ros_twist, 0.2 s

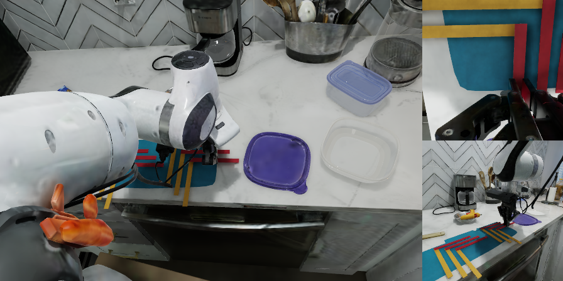R 414 -5 20, 0 0 -100, 99 17 0, 11. Camera 27 -191 702, 53 25 -81, 26 -96 -12

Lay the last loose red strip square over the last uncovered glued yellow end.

twist: {linear: {x: 0.000, y: 0.001, z: -0.003}, angular: {x: 0.00, y: 0.00, z: 0.00}}
gripper: {position: 0.024}
